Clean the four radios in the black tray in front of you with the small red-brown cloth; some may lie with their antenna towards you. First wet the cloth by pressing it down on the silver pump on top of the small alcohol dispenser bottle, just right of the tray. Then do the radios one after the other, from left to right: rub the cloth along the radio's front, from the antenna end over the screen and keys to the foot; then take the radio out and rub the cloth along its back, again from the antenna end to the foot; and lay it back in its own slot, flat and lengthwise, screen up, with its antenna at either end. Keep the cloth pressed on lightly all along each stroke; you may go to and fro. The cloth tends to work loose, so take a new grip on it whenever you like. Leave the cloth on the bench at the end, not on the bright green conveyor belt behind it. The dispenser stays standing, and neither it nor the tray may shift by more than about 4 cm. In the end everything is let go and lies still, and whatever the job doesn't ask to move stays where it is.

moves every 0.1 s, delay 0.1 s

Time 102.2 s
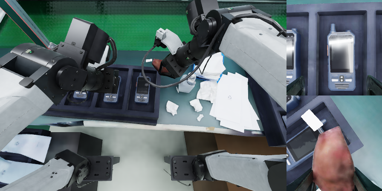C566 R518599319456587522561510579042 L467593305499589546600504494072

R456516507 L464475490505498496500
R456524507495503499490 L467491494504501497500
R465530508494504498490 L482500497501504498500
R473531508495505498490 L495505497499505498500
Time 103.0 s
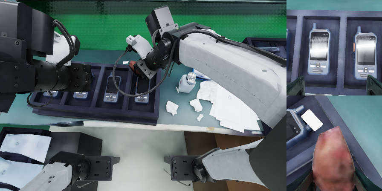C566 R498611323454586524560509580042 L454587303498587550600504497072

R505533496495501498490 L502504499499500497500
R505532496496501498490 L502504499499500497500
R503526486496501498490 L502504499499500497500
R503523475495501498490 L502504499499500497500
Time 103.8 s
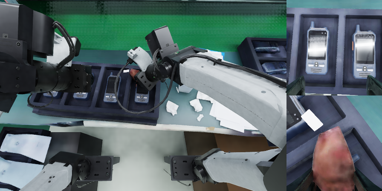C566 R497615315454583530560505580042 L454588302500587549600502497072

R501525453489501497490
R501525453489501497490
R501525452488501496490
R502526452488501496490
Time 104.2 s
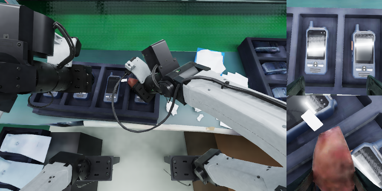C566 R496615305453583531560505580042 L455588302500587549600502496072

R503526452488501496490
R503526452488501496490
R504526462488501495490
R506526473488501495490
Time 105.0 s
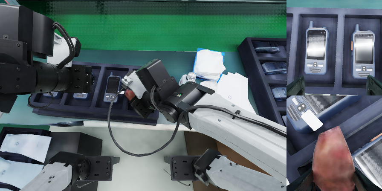C566 R494615295453582531561505579042 L455588302500587549600502496072

R507525481488499495490
R507526481488499495490
R507525481489499495490
R507499483489499495490
R506472484489499495490
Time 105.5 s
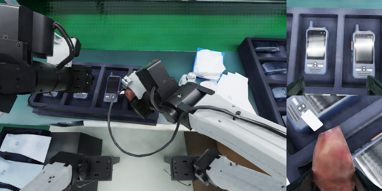C566 R495614294454584529561506579042 L455588302500587549600502496072

R504448493489501498490
R495424513496503505490
R500431533492512514490
R511454543484520517490
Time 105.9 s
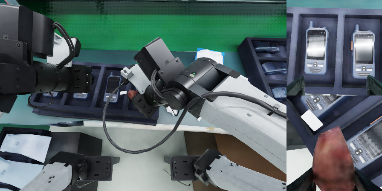C566 R499596293456587521564514575042 L455588302500587549600502496072

R519482545475524518490 L525502501500501500500
R517492543472524521490 L549504501500502500500
R516492543472524523490 L566507501500502500500
R516490543472524524490 L566507503500498501500
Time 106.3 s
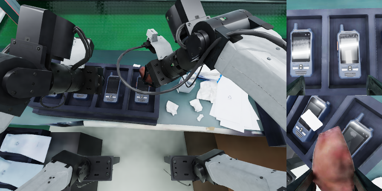C566 R508593308448584513579542545042 L469590301506588548599500488072

R516490545473525525490 L562505506501495502500
R516490546473526525490 L560501509504494501500
R517490546472527524490 L551506511505494500500
R519490547472527524490 L542512511505495500500
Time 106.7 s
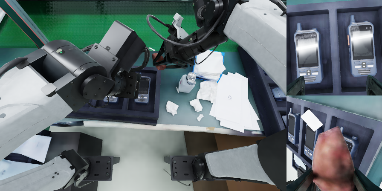C566 R516592322434575508575566506042 L490595301505589545599501486072

R520490549473527524490 L528518510504495501500
R522491549472528524490 L520522508504496501500
R523492549472528524490 L509516504503497502500
R524493549471529524490 L501512500501499504500
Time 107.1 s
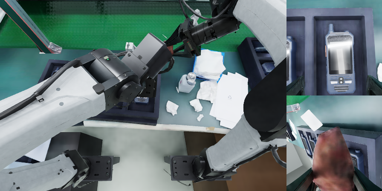C566 R524591337423562511556576466042 L499601304506587548600498490072

R523493542471528523490 L500505500501499504500
R523492534471526523490 L500503500501500504500
R523491524474523521490 L500503500501500504500
R523491517476522520490 L501503500501501504500
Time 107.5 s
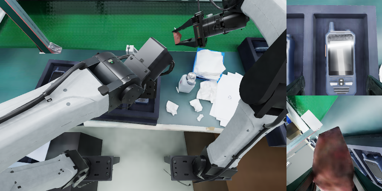C566 R531589347416551519528570434042 L498602304506587548600498491072

R516494512483515514490 L501503500501501504500
R508497507488508510490 L501503500501501504500
R503500505493504507490 L501503500501501504500
R503501505496502505490 L501503500501500504500
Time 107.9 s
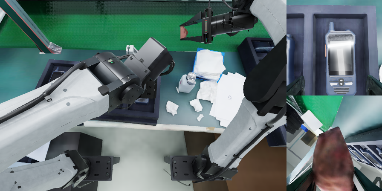C566 R535587349415546523513563423042 L499602304505587549600499491072

R503502505497501504490 L500502500501500503500
R503502505498501504490
R503502506499501504490
R503502505499501504490
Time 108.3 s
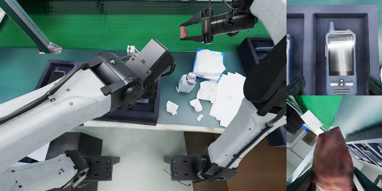C566 R535587349414546523512562423042 L499602304505587549600500491072

R503503505499501504490
R503503505499501503490
R503503504498500503490
R504504504498500503490
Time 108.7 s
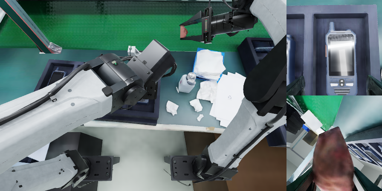C566 R535587349414546524512562423042 L499603304503587549600501491072

R504503505499500503490
R504503507
R504503507
R504503506
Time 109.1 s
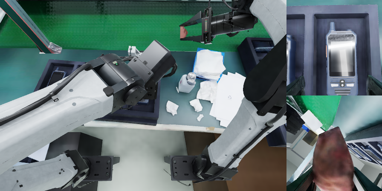C566 R535587349414546523512561422042 L499603304503587550600502491072

R503503506
R503503506
R503503506
R504503506
R504503506
R504503506
R503503506
R503503506
R503503505
R503501504
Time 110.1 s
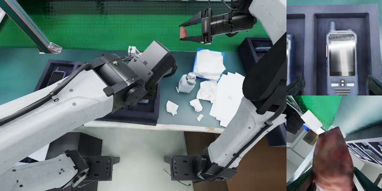C566 R535588349414545522511561422042 L498603304503587549600502491072

R503500504
R503501504
R503501504 L504510504
R503501504 L508520507
R503501504 L508528509
R503501504 L505534505
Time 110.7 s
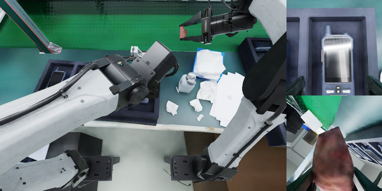C566 R535588349414545522512561422042 L501607307504586550600501491072

R503501504 L502531503
R503501504 L499527501
R503501503 L497522499
R502501502 L497520498
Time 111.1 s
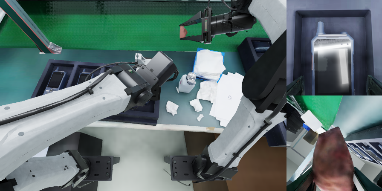C566 R535588350413544523511562422042 L502615308503587550600501491072

L497515499
L497513498
L497509499
L497507499
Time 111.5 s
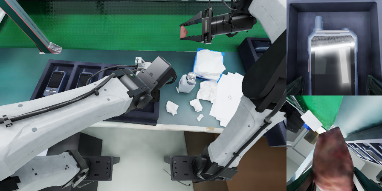C566 R535588350413544523511562422042 L502618308503587550600502491072

L498506499
L498505499
L498505499
L498505499
L498505499
L498505499
L498504499
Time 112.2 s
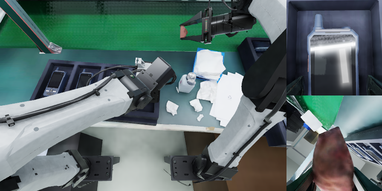C566 R535588350413544523511562422042 L502619308503587550600502491072

L498503500
hold
hold
hold
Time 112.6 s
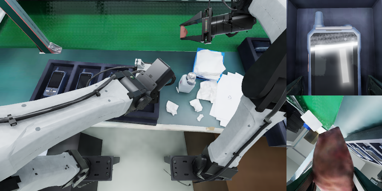C566 R535588351413544523511562422042 L502619307503587549600502491072

hold
L500500500500500500460
L500500500500501500460
L500500500500501500460
L500500500500501500460
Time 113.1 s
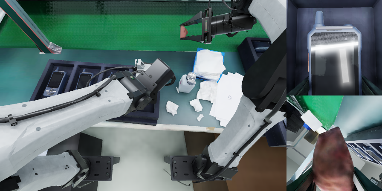C566 R535588351413544523511562422042 L502619307503587549600502491054

L501500500500501500460
L501480500
L501461499
L503442502
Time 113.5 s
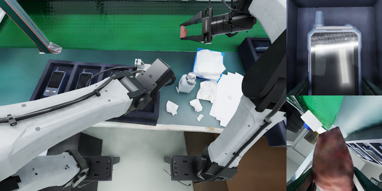C566 R535588351413544523510562422042 L500618305499589546599506491054

L508427508504500494490
L514420518505498481490
L515422522504495471490
R491500500 L512438525501493463490
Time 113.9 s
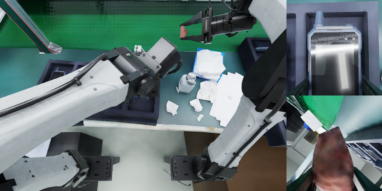C566 R535588351413544523510562422042 L502601309507589545600496493054

R483500500 L512451523498492459490
R476500498 L516459522496493455490
R467499492496500501490 L517463519495494453490
R475492490496501500490 L516466514494494453490
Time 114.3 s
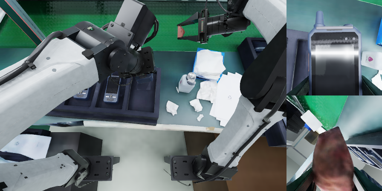C566 R532591353413543524510564424042 L503592319532582547592462503054

R485488489497501500490 L515470510491495454490
R494488491 L515469510491496453490
R496492492 L515467511491496452490
R496493492 L513467509489496453490
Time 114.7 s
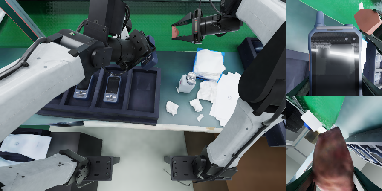C566 R528590352412542523509562422042 L507585329564557551560421513054

R496493493 L513469508488497453490
R496492493 L512472509486497454490
R496492493 L510480511483497455490
R496492493 L506491505483499469490
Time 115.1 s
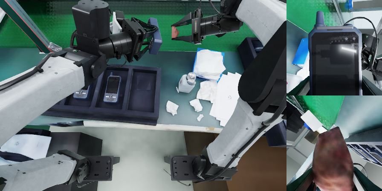C566 R528590352412542523509561422042 L511575336581520555515402514054

R496492493 L501498499484501483490
R496492493 L499495497491502491490
R497493494 L499488498497502495490
R497496496 L499489498500502496490
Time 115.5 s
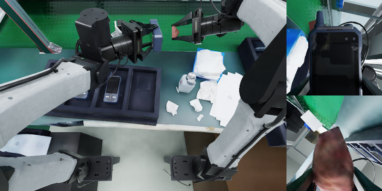C566 R528588351413542524509562422042 L511577336583517554502404528054

R498500498 L499489499501502497490
R499503499 L499490499
R499503499 L499490499
R499503499 L498490499
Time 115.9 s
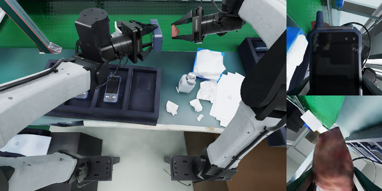C566 R527587351413543524509562422042 L512577336583517553501404529054

R499503499 L498490500
R499503499 L498490500
R499503499 L499490500
R499502500 L499490499
L499490499
L499490500
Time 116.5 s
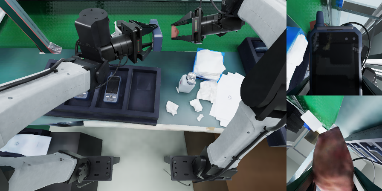C566 R527588351413543523510562422042 L511577336583517553501404530054

L499490499
L499490499
L499490499
L499490500
L499490500
L499491500
L499491500
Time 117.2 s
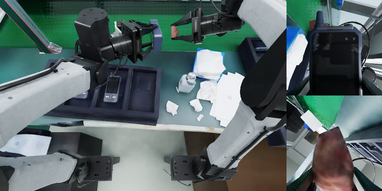C566 R527588351413543523510562422042 L511577336583517553501404529054

L499491500
L499491500
L499491500
L499491500
L499492500
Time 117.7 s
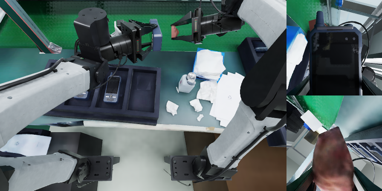C566 R527588351413543523510562422042 L511577336584517552501404529054

L500492500
L500492500
L500493500
R487497503 L500492500
R474494506499500500490 L500493500
